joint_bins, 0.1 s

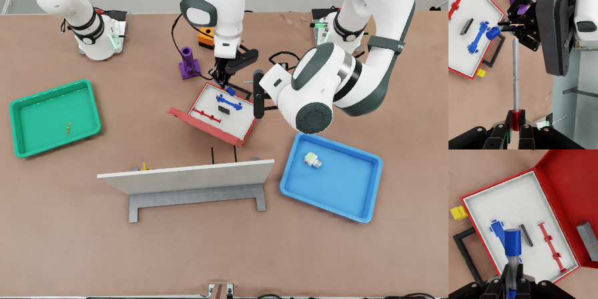R joints 91 21 -25 -115 -9 137 36, 276 23 141, 26 -6 -96, 60 -77 21, 13. L joints -27 22 -4 -90 -23 73 57, 366 186 297, -71 -4 -70, -70 -4 71, 12. Camera 850 35 1043, -33 -1 -94, 0 100 -1

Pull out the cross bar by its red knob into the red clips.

120 133 134 135 136 121 109 0 128 128 128 128 128 128 128 0
